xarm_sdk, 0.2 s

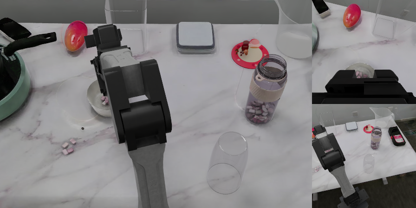R 460 -20 34, 55 -2 -83, -1 -100 1, 12. Camera -285 103 941, 59 -19 -79, -31 -95 0
arm.set_servo_cartesian([460.1, -20.2, 33.9, 179.3, -33.5, -0.3])
arm.set_gripper_position(138)

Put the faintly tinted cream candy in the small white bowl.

arm.set_servo_cartesian([463.8, -13.2, 39.1, 180.1, -34.8, -0.7])
arm.set_gripper_position(309)
